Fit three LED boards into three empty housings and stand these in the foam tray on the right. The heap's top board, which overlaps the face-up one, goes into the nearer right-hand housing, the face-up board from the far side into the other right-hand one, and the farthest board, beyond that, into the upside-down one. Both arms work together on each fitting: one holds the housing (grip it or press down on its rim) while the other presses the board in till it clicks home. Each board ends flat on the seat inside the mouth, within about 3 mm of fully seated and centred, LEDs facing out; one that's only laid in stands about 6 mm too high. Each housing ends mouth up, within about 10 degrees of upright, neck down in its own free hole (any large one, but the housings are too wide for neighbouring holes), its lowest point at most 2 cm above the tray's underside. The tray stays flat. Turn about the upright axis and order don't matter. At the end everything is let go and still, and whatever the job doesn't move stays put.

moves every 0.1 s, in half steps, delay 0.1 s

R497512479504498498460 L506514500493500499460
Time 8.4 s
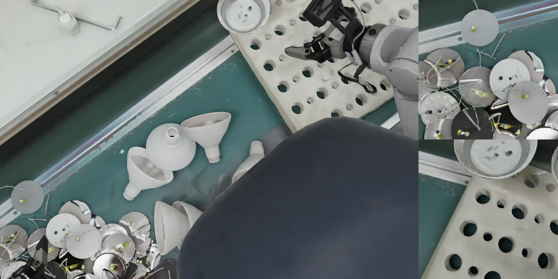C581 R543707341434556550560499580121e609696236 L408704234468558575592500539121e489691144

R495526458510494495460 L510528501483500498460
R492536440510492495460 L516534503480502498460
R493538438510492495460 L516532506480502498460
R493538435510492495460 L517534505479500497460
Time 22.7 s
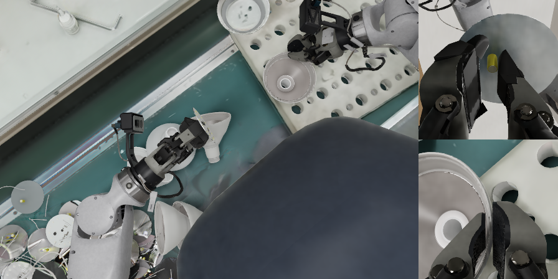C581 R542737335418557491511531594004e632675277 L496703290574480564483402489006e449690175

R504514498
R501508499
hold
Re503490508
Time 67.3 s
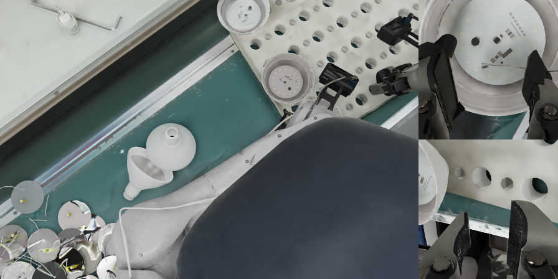C581 R586730313445583501572547552027e651628259 L556734295523593529587493452032e476671234

R460504473487504494473 L475498492503468479492
R437504460483500493485 L480498493502474483500
R435504456481500491500 L483498493502478486500
R431504455480498493500 L484498494502478486500
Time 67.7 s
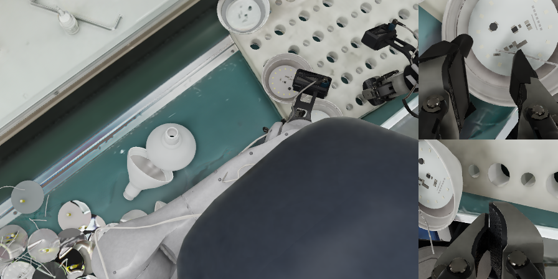C581 R578731307451587494577547543000e650628265 L551734294528589536594483470025e469678227

R432504456481500491500e487506563 L484500494502478486500e490538454
R432504456481500491500e482508569 L484500494502478486500e494540449
R433504455481498491500 L487500491502480486500
R459502471488498495500 L491500495501488490500
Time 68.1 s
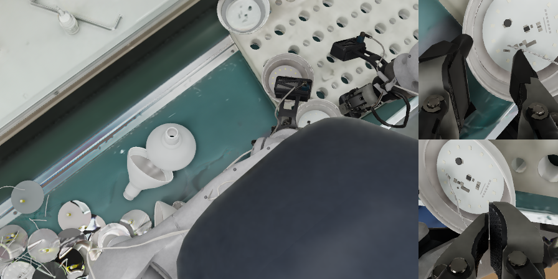C581 R566733299457589482582546534000e648630276 L548733293530585542595474485025e466684219

R462500477491498498500 L488500495501484490500
R462502477488500495500 L484498497502478486500
R462500477491498498500 L487500494501482487500e514534445
R478500489 L491508498501484490500e525534450
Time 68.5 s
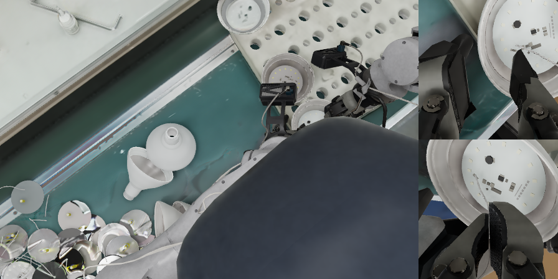C581 R559733295460588476583546531000e645632283 L544733293531583547594467496025e466688212

R491500495 L499512501502484489500
R497498497 L502518504500490494500
L505520507
L508514509e526510488
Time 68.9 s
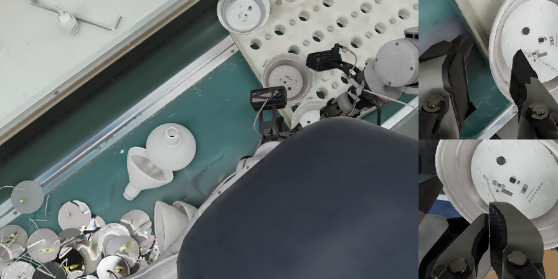C581 R558733294460588475583546531000e644633285 L544736294531581550593463502025e470692205

L507512507e527512484
L509508502
L506508502
L506508505
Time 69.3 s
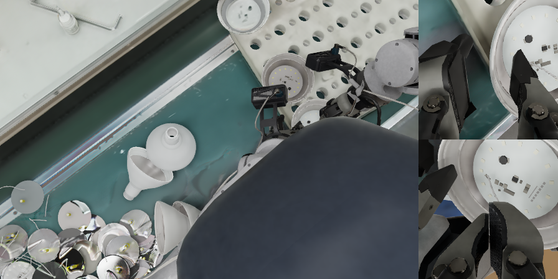C581 R558733294460588475583547531000e644633285 L545738295531581550593463502025e474694204

L506510505
L506508505e519506490
L506504502501500499476e518506489
L506502500500500497476
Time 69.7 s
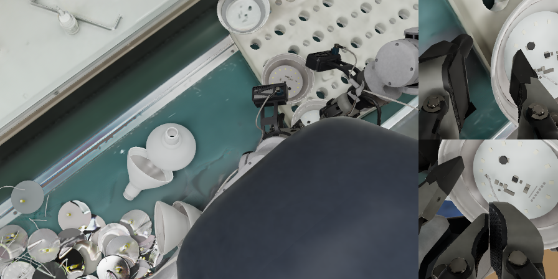C581 R558733294460588476583547531000e644633285 L546739296531581550593463502013e475694204

L503500500499500499488
L503500500500500500495
L503498500500500500495
L503498500500500500495
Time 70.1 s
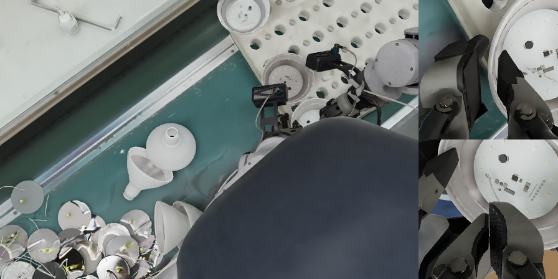C581 R558733294460588476583547531000e644633285 L546739296531581550593463503006e476694203

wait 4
R499510501
R497520503
R496532504
R497538503
R499536501
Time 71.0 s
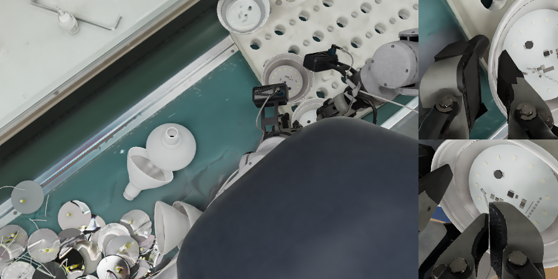C581 R557738295459588476583547531000e642634288 L546739296531581550593463503006e476694203

R500530500
R501522499
R503518497
R503516497
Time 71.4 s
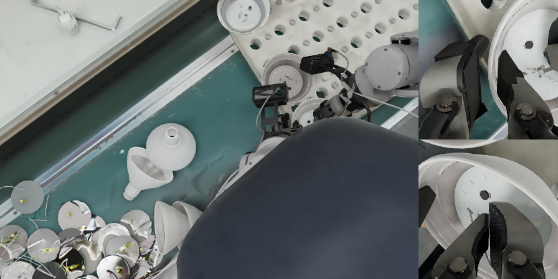C581 R557742295459588476583547531000e640635292 L546739296531581550593463503006e476694203

R503516497
R504514498
R504510498
R503508500
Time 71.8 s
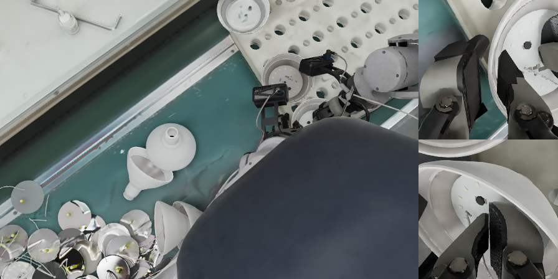C581 R557744295459588476583547531000e639636293 L546739296531581549593463503006e476694203

R503506500
R503504500
R503504500
R503494500
R503482500
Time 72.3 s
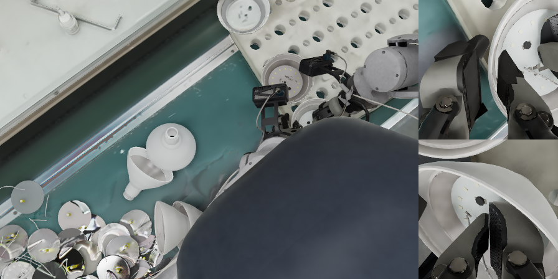C581 R557744295459588476583547531000e640636292 L546739296531581549593463503006e476694204

R500468500
R495458503
R496460504
R496468504
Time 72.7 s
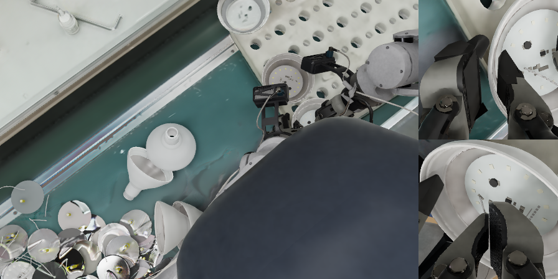C581 R557737295460588475583546531000e642635289 L546739296531581550593463503006e476694204

R497482503
R499494501
hold
hold
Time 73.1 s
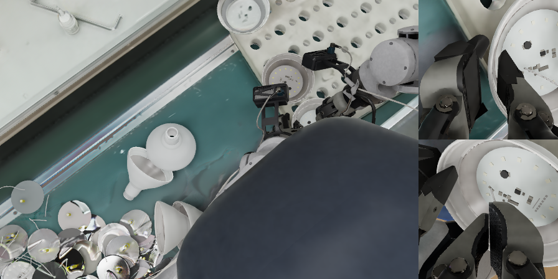C581 R557735295460588476583547531000e643634287 L546739296531581550593463503006e476694204

R500496500 L500502500500500500519
R500492500 L500502500500500500519
R499486501 L494490492500500500515
R499484501 L490476484
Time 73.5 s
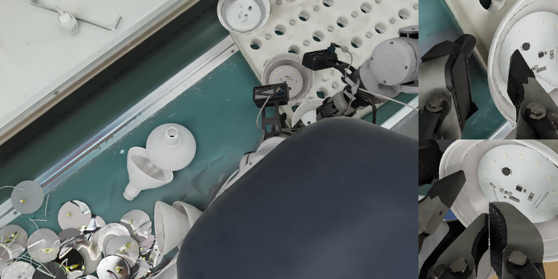C581 R557734295460588475583546531000e643634287 L546738295532581550593462502024e475694203

R497482503 L473464476
R496482502 L460456470e477506472
R484480500498500506540 L442464475499498504500e477506469
R471476496497500513540 L436474478495496503500
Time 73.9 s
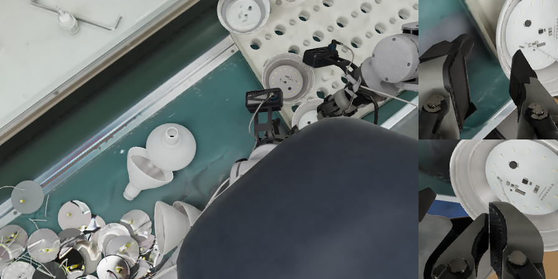C581 R555730295458587475582548531009e644634285 L539730290531581549593463502024e470695200

R467476498495502514540 L431478482496496504500
R456474496495502517540 L427478486498496506500
R446472495494500522540 L427480486498496506500e469498475
R444472491493500523539 L427480486496496504500e472498475
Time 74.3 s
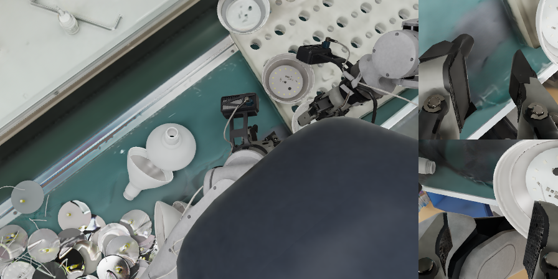C581 R546724294447580472575560528070e643634286 L525726287527584547594467505024e463694196

R444474494494500522524 L430482483497496503500
R444472494494500522510 L428482485496496504500
R444472494493500523500 L428482485496496504500
R444474494493502523500 L427484486498496506500
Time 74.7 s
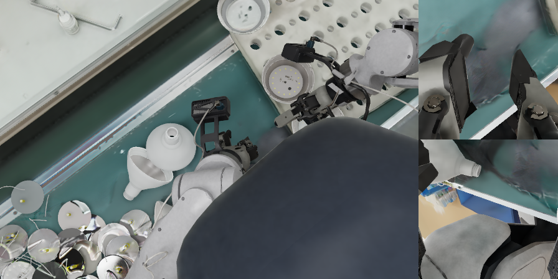C581 R535718292434568469564573524093e641635290 L512722283524586545595469509024e456692191

R443474492493502523500 L425490482498498506500
R444472491493500523500 L425490485498498506500
R443472492493500523500 L424496484496496504500e446472479
R443474492493500523500 L424502484496496504500e443468477
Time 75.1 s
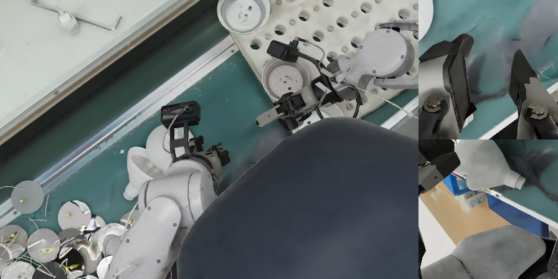C581 R523711291422554467550584520093e637636295 L498720280521587544595471511024e448689187

R444474491494500522500 L420506485496496507500
R445476489494500522500 L424506484496496507500
R445476489493498523500 L425508482498496506500
R445478489493498520500 L427510481496496504500e460468470
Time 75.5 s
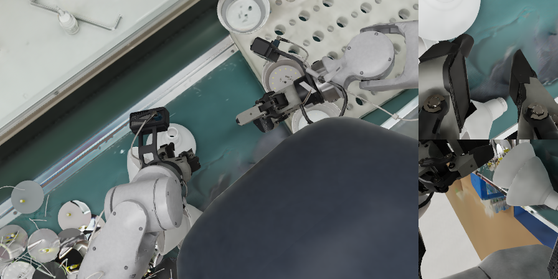C581 R511705290414538465534593516093e632638302 L483721277517589542596476513024e439683181

R453480490493500517500 L427514481495496506500e457462473
R457480489494500516500e473522522 L421512484496496507500
R458484493494500516500e473524519 L425514482495496506500
R470490492494500513500 L424514481495494506500
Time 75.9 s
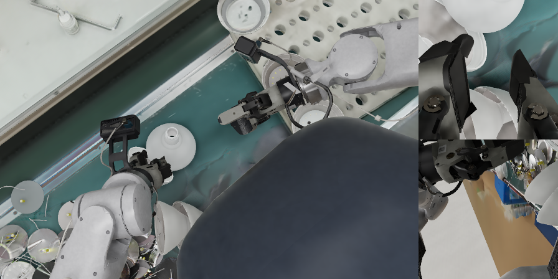C581 R501700288410524465522597512093e626641307 L468724273513591540597479516024e433677175

R480496493496500507500 L425514479496496504500e473468473
R483494495498500506500 L424512481496496504500e472464475
R490498499 L421512481495496506500
R496502502 L425512482495496506500
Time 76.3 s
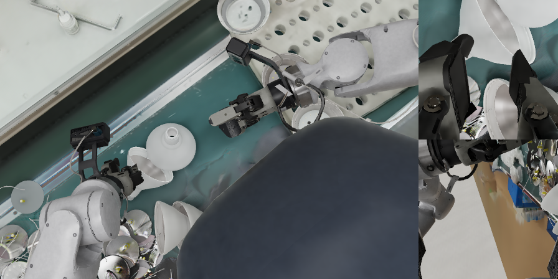C581 R498698287409520464517598510093e623643309 L454726270510592538597483518024e428672170

L424512484495494506500
L425514482496496504500
L424516481496496504500
L425518479495494506500
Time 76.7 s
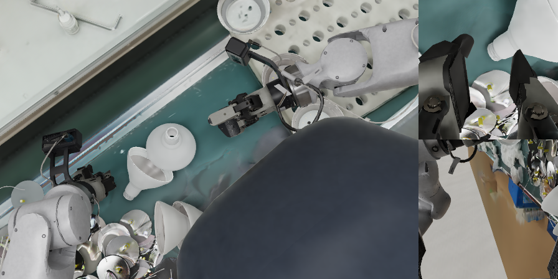C581 R498699288409520464517598510093e623643309 L440729267506593535597486520024e426669167

L429524480495496506500
L431528482496496504500
L429530480496494504500
L431534479495496503500
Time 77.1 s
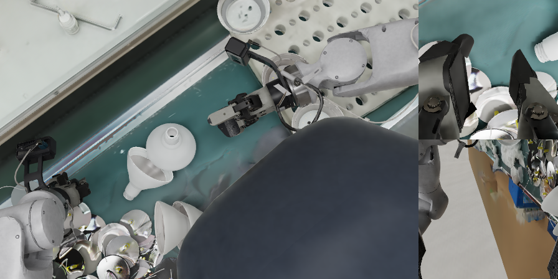C581 R498699288409520464517598510093e623643309 L426734264502594533597490523024e425667165

L432538480495496503500
L434536481496496504500
L435536483496496504500
L434538481495496506500
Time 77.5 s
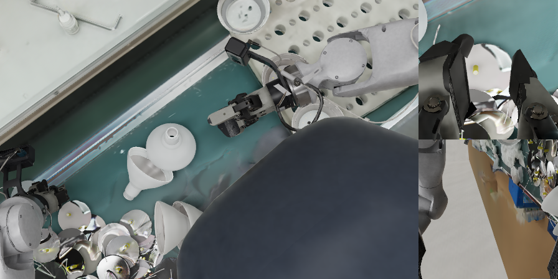C581 R498699288409520464517598510093e623643309 L413741260499595531597493525024e425666165

L435538483495496506500
L439536484496496504500
L444532485
L452528487497498503500
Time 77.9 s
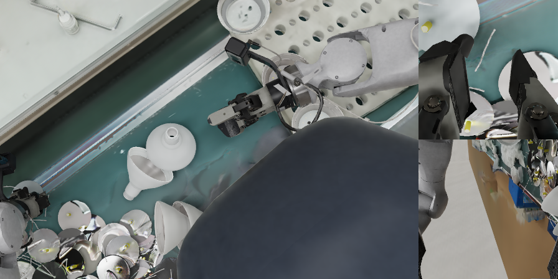C581 R498699288409520464517598510093e623643309 L401748257496596528596496527024e425667166

L461524490
L477516493496498502500
L480512493
L481510497
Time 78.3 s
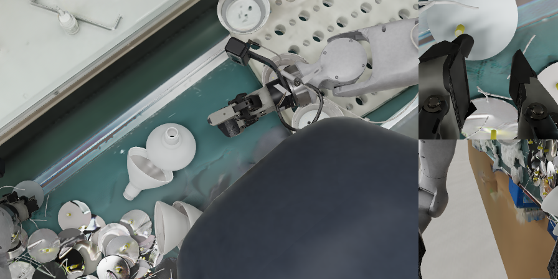C581 R498699288409520464517598510093e623643309 L395752256495596527596498528024e425667168

L480510496
L484510497
L487508497499500501500
L490508496
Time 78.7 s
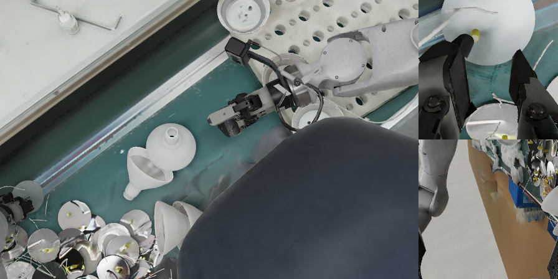C581 R498699288409520464517598510093e623643309 L392753255494596526596498528024e425668170

L490506496499498501500
L490506496
L490506496
L494504498
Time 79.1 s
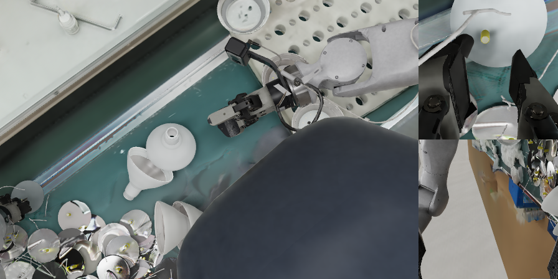C581 R498699288409520464517598510093e623643309 L390754254494596526596499529024e425668170

hold
hold
hold
L497510503
L496520504
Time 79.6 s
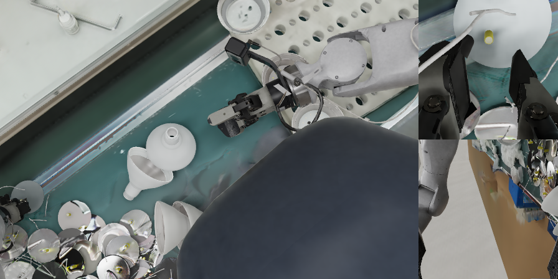C581 R498699288409520464517598510093e623643309 L390755255493596526596499529024e425668171

L499524504
L499520504
L499514504
L497512503
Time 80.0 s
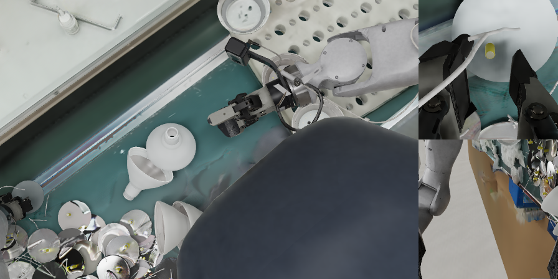C581 R498699288409520464517598510093e623643309 L389759256493596526596499529024e426670174

L499510501
L499510501
L500510503
L500512503
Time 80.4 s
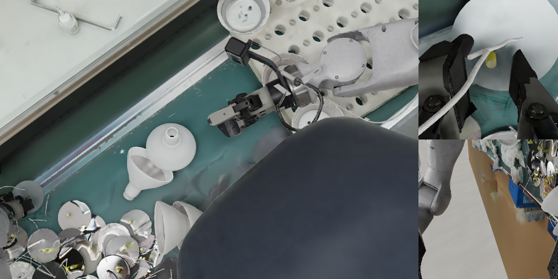C581 R498699288409520464517598510093e623643309 L389761256493596526596499529024e426670175

L499508501500502500476
L499502499500500500476
L503502500500500500488
L503500500500500500494
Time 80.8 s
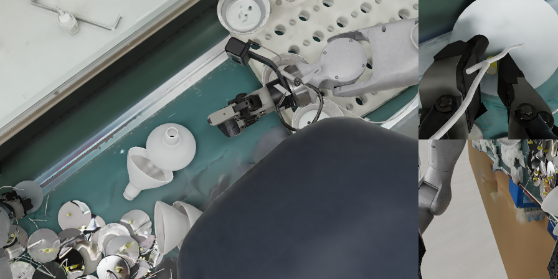C581 R498699288409520464517598510093e623643309 L389762256493596526596499529007e427671176

L503502500500500500495
L501502499500500500494
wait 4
L501496499
L503490497
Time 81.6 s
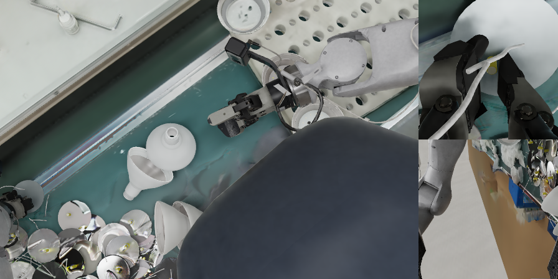C581 R498699288409520464517598510093e623643309 L389762256493596526596499528007e427670175

L502480494
L502474491
L510468480
L519466469
